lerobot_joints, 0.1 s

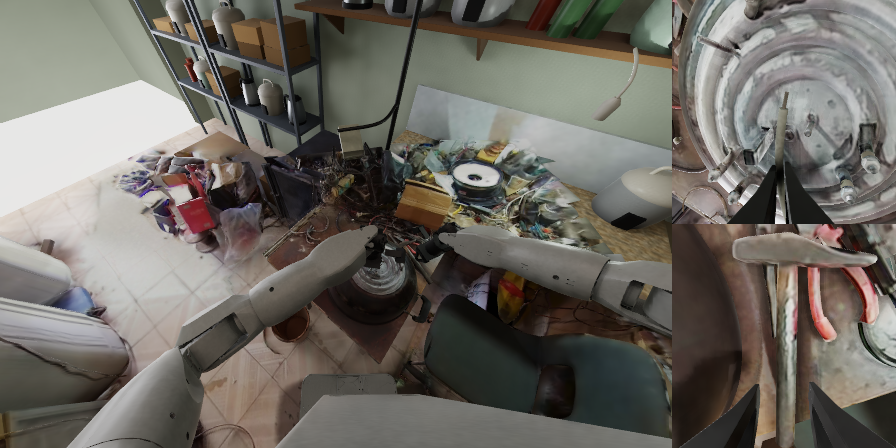R joints -56 -53 92 83 -87 -48 -9, 565 -285 56, 13 14 -98, 43 -90 -8, 34. L joints 32 22 -60 -99 -51 46 80, 503 -60 166, 21 -15 -97, -95 19 -24, 6. Torso joints -128. Base. Head 0 54. Camera 159 62 837, 59 0 -80, 0 -100 -1
{"right_j1.pos": -56.0, "right_j2.pos": -53.0, "right_j3.pos": 92.1, "right_j4.pos": 82.5, "right_j5.pos": -86.7, "right_j6.pos": -47.6, "right_j7.pos": -9.0, "right_grip.pos": 38, "left_j1.pos": 32.1, "left_j2.pos": 21.9, "left_j3.pos": -59.7, "left_j4.pos": -98.6, "left_j5.pos": -51.1, "left_j6.pos": 46.1, "left_j7.pos": 79.9, "left_grip.pos": 6, "t1.pos": -128.0, "forward.pos": 0.0, "left.pos": 0.0, "turn_left.pos": 0.0, "pan.pos": 0.0, "tilt.pos": 53.9}

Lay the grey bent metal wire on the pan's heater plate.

{"right_j1.pos": -56.0, "right_j2.pos": -53.0, "right_j3.pos": 92.1, "right_j4.pos": 82.5, "right_j5.pos": -86.7, "right_j6.pos": -47.6, "right_j7.pos": -9.0, "right_grip.pos": 38, "left_j1.pos": 29.9, "left_j2.pos": 20.5, "left_j3.pos": -56.9, "left_j4.pos": -98.0, "left_j5.pos": -54.3, "left_j6.pos": 44.2, "left_j7.pos": 80.6, "left_grip.pos": 0, "t1.pos": -128.0, "forward.pos": -0.1, "left.pos": 0.0, "turn_left.pos": 0.0, "pan.pos": 0.0, "tilt.pos": 53.8}
